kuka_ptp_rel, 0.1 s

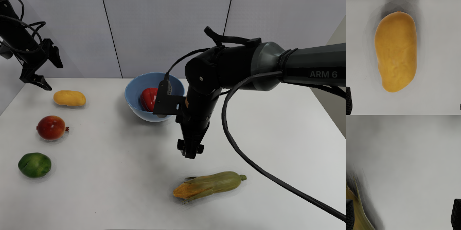R joints 41 105 -71 -2 54 -37, 273 -62 123, 8 8 -99, 99 -16 6, 78. L joints 9 130 -118 -6 71 -76, 500 372 139, 17 -7 -98, 98 -6 18, 90. Camera 10 -22 521, 65 0 -76, 1 -100 0

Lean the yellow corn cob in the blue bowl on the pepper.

R: PTP_REL {A1 0.89, A2 -2.61, A3 3.99, A4 0.01, A5 -0.39, A6 -2.82}
R: GRIP(77.5)
L: PTP_REL {A1 0.03, A2 -0.42, A3 0.68, A4 -0.20, A5 -0.58, A6 0.12}
L: GRIP(89.6)
